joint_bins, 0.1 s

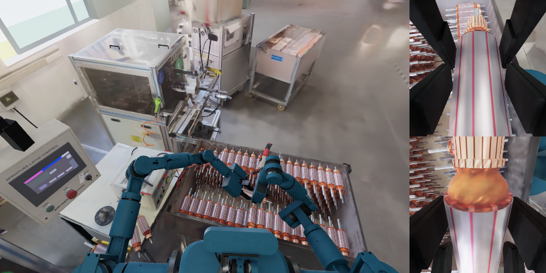R joints 161 -99 45 94 65 -132 13, 418 -154 235, 2 7 -100, -94 33 1, 47. L joints -13 93 34 -65 7 -46 -96, 429 -121 247, -25 -70 -67, -94 34 -1, 46. Camera -116 59 1202, 70 5 -71, 5 -100 -2

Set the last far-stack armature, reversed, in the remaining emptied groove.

128 128 128 128 128 128 128 11 128 128 128 128 128 128 128 222
